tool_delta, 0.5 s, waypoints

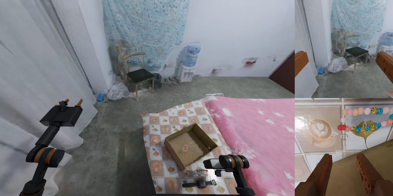R 422 789 169, 0 99 16, -100 -1 2, 26. L -420 412 402, 1 -1 100, 100 0 -1, 72. Base. Camera 875, 0 69 72, 100 0 0

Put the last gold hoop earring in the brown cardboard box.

R502503572500496497499 L500500500500500500500 B500500500
